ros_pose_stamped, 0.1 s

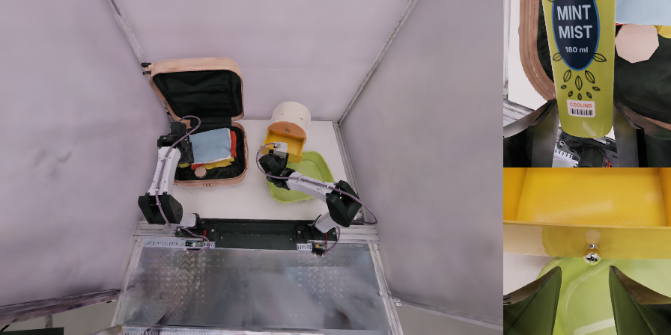R 348 -110 155, 91 -25 -33, -25 -97 4, 42. L 287 364 201, 36 30 -89, 28 -94 -20, 44. Camera -165 19 969, 49 1 -87, 2 -100 0
right_pose: {position: {x: 0.3479, y: -0.1103, z: 0.1547}, orientation: {x: 0.810, y: -0.094, z: 0.571, w: 0.088}}
right_gripper: {position: 0.0415}
left_pose: {position: {x: 0.2873, y: 0.3644, z: 0.2014}, orientation: {x: -0.964, y: -0.121, z: -0.201, w: 0.129}}
left_gripper: {position: 0.0438}

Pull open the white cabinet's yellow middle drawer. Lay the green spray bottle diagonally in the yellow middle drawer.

right_pose: {position: {x: 0.3283, y: -0.1061, z: 0.1980}, orientation: {x: 0.826, y: -0.107, z: 0.553, w: 0.009}}
right_gripper: {position: 0.0520}
left_pose: {position: {x: 0.2868, y: 0.3522, z: 0.2072}, orientation: {x: -0.963, y: -0.121, z: -0.212, w: 0.113}}
left_gripper: {position: 0.0000}
